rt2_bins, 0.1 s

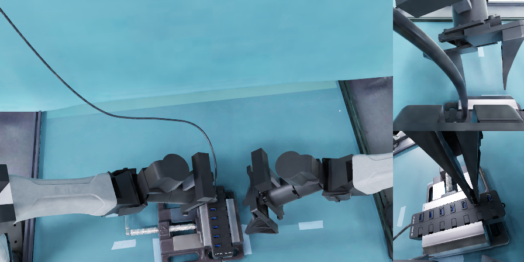R 34 -101 55, -10 82 -57, 92 -14 -37, 74. L 83 -20 75, -1 -85 -53, -100 1 0, 6. Camera -150 45 963, 42 -5 -91, -12 -99 0

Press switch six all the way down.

0 127 126 124 125 129 128 1 128 128 128 128 128 128 255
